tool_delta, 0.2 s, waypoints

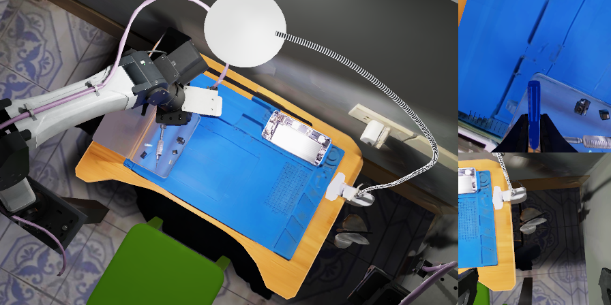R 265 676 -115, 26 89 38, 83 -1 -56, 90. L -95 894 232, 22 98 -1, -7 1 -100, 8. Camera 975, 0 99 15, 100 0 0

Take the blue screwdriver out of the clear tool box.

L517477486501498492492
